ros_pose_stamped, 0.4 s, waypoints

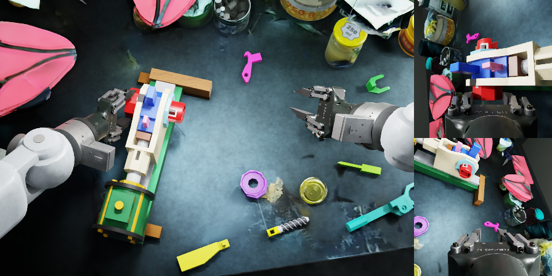R 456 -229 222, 60 35 -72, 80 -34 50, 31. L 561 81 126, 50 -53 -69, -64 32 -70, 56. Camera 91 33 1278, 30 -7 -95, -23 -97 0
right_pose: {position: {x: 0.4556, y: -0.2292, z: 0.2218}, orientation: {x: 0.729, y: 0.573, z: 0.371, w: 0.051}}
right_gripper: {position: 0.0311}
left_pose: {position: {x: 0.5606, y: 0.0806, z: 0.1258}, orientation: {x: -0.441, y: 0.806, z: -0.382, w: 0.098}}
left_gripper: {position: 0.0560}

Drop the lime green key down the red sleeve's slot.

right_pose: {position: {x: 0.3959, y: -0.3543, z: 0.1459}, orientation: {x: 0.794, y: 0.504, z: 0.323, w: -0.106}}
right_gripper: {position: 0.0302}
left_pose: {position: {x: 0.5593, y: 0.0788, z: 0.1250}, orientation: {x: -0.441, y: 0.807, z: -0.381, w: 0.096}}
left_gripper: {position: 0.0150}
